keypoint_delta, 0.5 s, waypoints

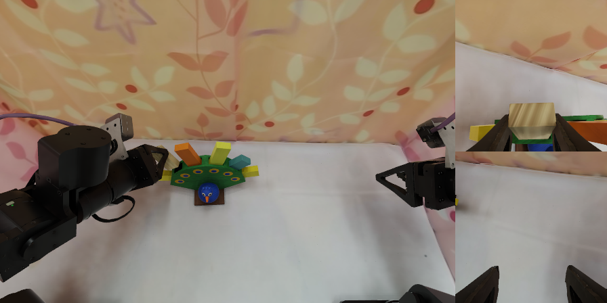R 302 383 179, -36 79 49, 93 26 26, 49. L -143 412 236, 36 59 73, 86 -52 0, 29. Camera 574, 0 86 52, 100 0 0

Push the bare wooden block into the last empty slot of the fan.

R500500500496499499504501501 L508505500472519498521488498
